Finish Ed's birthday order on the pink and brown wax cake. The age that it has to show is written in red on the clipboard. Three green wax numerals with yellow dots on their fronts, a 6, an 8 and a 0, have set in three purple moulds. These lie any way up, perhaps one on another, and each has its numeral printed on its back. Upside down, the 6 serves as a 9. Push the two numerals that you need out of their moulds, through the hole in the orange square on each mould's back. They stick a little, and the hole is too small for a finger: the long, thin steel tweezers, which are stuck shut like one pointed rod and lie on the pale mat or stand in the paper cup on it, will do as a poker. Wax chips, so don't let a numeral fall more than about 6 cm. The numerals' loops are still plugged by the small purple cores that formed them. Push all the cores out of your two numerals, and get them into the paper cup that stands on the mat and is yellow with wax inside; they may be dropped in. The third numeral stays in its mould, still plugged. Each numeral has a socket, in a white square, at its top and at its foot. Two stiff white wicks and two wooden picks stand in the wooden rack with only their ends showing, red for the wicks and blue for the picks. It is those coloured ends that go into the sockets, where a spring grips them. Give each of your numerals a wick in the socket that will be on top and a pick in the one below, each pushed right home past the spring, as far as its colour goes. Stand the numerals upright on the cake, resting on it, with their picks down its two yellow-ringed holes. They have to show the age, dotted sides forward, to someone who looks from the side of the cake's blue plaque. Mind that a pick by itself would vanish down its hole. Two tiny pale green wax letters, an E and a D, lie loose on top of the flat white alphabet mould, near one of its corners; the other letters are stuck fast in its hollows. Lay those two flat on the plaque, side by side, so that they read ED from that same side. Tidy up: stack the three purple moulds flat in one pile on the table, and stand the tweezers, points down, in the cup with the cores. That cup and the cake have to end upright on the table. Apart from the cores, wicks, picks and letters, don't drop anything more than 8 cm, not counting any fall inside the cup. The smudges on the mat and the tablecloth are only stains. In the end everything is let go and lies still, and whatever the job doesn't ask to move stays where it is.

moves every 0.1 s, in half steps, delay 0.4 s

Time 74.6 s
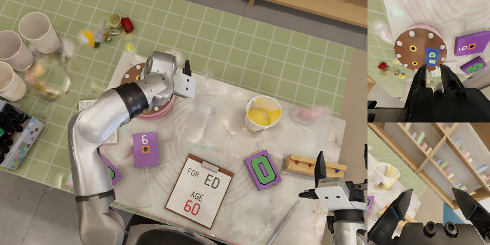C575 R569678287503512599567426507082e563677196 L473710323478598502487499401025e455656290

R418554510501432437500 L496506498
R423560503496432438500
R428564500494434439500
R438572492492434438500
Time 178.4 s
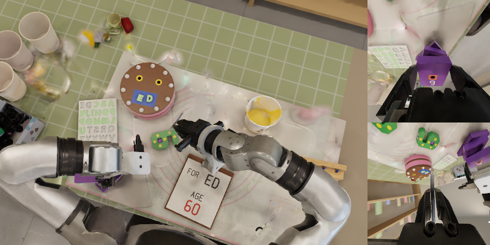C575 R491695300437562547429478433008e557665258 L450714278481598499502500400060e428648272

L503518501
L503516501
L502512499499498498490
L502512499
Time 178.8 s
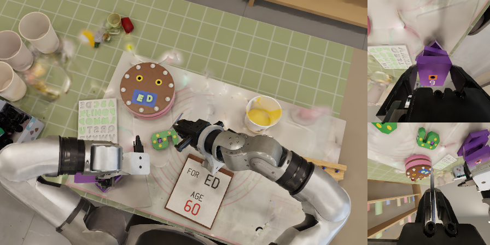C575 R491695300437562547429478433008e557665258 L449717279480598499502500400060e429648273

L502512499
L502514499
L500510500
L502504499
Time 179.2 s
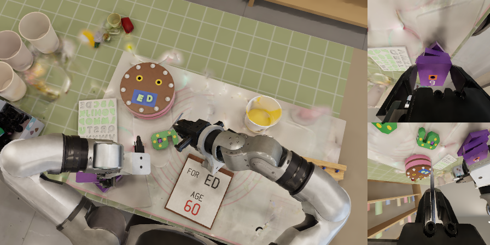C575 R491695300437562547429478433008e557665258 L449719279481598499502500400060e429649274

hold
hold
hold
hold
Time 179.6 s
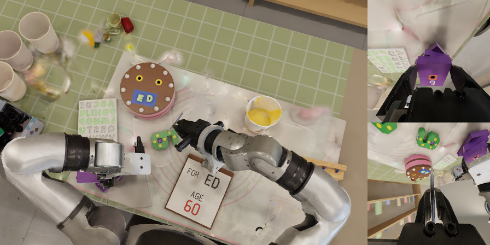C575 R491695300437562547429478433008e557665258 L449721279481598500502500400060e430649275

hold
L499502498499500498521
L499502498499500498521
L499502498500500500518
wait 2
L501500495
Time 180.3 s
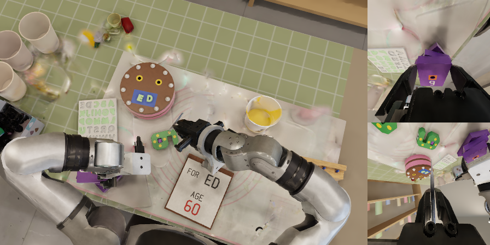C575 R491695300437562547429478433008e557665258 L449721279482598499503500400076e430649275

L500500496
R513498502500504500492 L501490497
R523494503499506503493 L502482499
R549486504500514507493 L505460501
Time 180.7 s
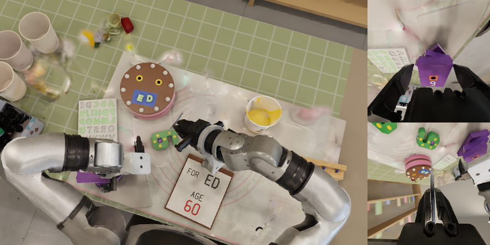C575 R491695300437562547429478433008e557665257 L449721279481598500502500400079e429649274

R567480503501518509493 L508446502
R557482502501514506492 L506452499
R553482499501512506493 L517454506498496504500
R561484497500514504492 L532448516499494505500
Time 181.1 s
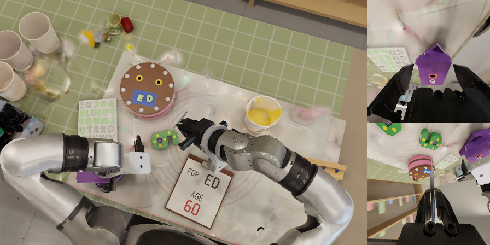C575 R497694301439561550425477438008e560664254 L450717280481598500502501400079e429648273

R580482498500520504493 L546438524498490504500
R578480494499518503492 L553452527499488503500
R577482493501518502492 L557466531499486503500e575452510
R578484492500518500492 L560476532499486503500e583456507
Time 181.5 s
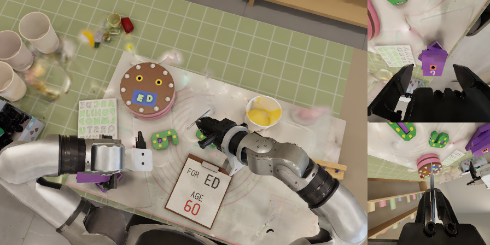C575 R507692302443560556420475445008e564663247 L453709281479598500502500400079e432644273

R580484491499520498493 L565492536499484503500
R580484491498520497493 L569506539498482504500
R571486491498518497493 L565510536499484503500
R558490492498514497492 L562520538502484499500
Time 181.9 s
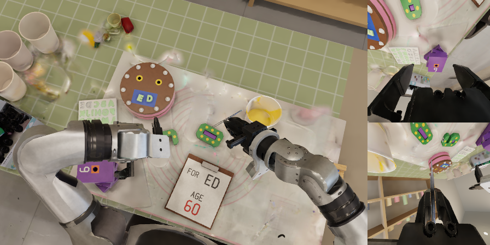C575 R521689300449559563414474455008e568660237 L462702286474597499507501400079e445637276

R549492493500510496493 L562530538503484501500
R546494492499510494492 L563536540501486502500
R536496495498508497492 L556540537503486501500
R524498498498506497492 L545538538504488500500
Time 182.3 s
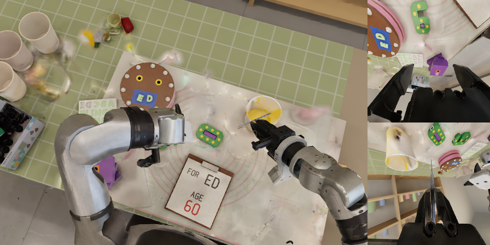C575 R534686299458561567410476465008e569657230 L473706293469595494515499401079e463638280

R516498500 L535534533507490500500
R513498499 L528526532507492500500
R512498500 L517512525506494499500
R509498499 L513508522506496499500
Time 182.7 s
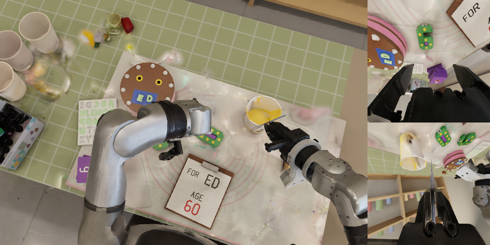C575 R539686298461562568408477468008e569656227 L481714296467594490521497402079e473645283

R507498500 L510506522506496499500
R507498500 L511508519505496501500
R507500500 L509506520507496500500
R505500501 L507504519507498500500
